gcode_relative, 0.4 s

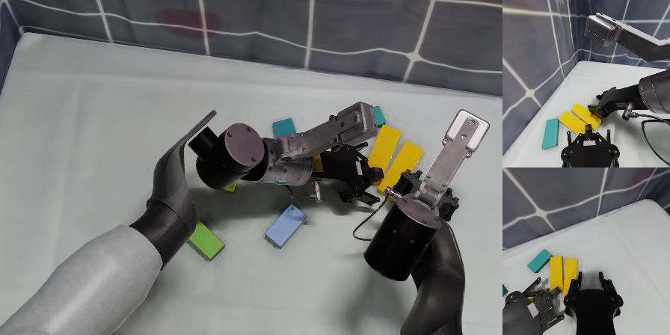R 542 -173 24, 59 -26 -76, -40 -92 -1, 42. L 548 -91 25, 25 -80 -55, -95 -30 0, 0. Camera 122 20 1068, 36 6 -93, 17 -99 0

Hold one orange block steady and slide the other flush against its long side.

T1 G91 G1 X0.0 Y0.0 Z0.0 A0.0 B0.0 C0.0 S43.1
T2 G91 G1 X-4.8 Y3.4 Z0.1 A-0.1 B0.1 C-5.6 S0.0
